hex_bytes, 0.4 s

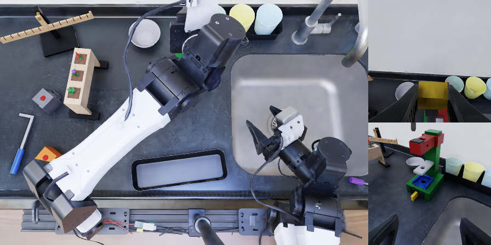R 181 688 183, -50 34 80, 85 0 53, 65. L 18 538 366, -7 36 93, 100 5 6, 30. Camera 885, 0 97 24, 100 0 0

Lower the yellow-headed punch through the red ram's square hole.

8008008008008008004EB6EA82582A7B37F580DFFF
